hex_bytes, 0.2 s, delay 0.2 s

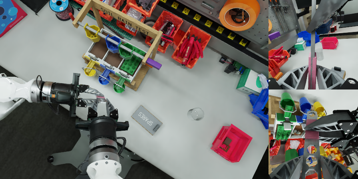R -98 594 70, -14 61 78, -96 -28 5, 26. L -115 665 90, 97 22 -9, -14 24 -96, 10. Camera 921, 0 98 18, 100 0 0

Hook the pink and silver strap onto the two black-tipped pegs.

80080080080080080071080D7FD7FD800800800FFF
